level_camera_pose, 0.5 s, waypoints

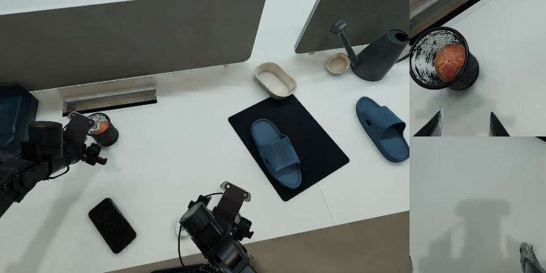R 53 654 85, 17 80 57, 89 12 -44, 77. L -335 606 257, 6 79 61, 91 20 -35, 38. Camera 761, 0 91 42, 100 0 0
R513663271517580557589512456077 L416652314506579561591520465038

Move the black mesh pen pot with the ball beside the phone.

R488669248508562578599503487067 L418658327504586552589521459034
